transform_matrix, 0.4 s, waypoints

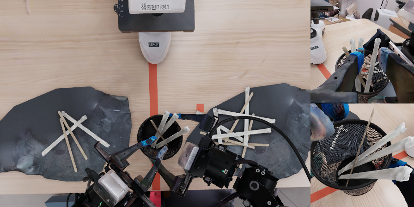R 234 -21 128, 41 82 -40, 89 -45 0, 87. L 228 -11 191, 69 -73 -5, -71 -68 18, 19. Camera 299 -10 706, 1 0 -100, -4 -100 0
right matrix: 0.181 0.894 0.410 0.234 0.358 -0.448 0.819 -0.021 0.916 -0.002 -0.401 0.128; gripper: 0.087
left matrix: 0.162 -0.710 0.686 0.228 0.088 -0.682 -0.726 -0.011 0.983 0.178 -0.048 0.191; gripper: 0.019

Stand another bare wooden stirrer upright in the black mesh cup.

right matrix: 0.181 0.894 0.411 0.234 0.358 -0.449 0.819 -0.021 0.916 -0.001 -0.401 0.128; gripper: 0.046
left matrix: 0.202 -0.681 0.704 0.228 0.076 -0.706 -0.704 -0.009 0.977 0.195 -0.091 0.193; gripper: 0.020
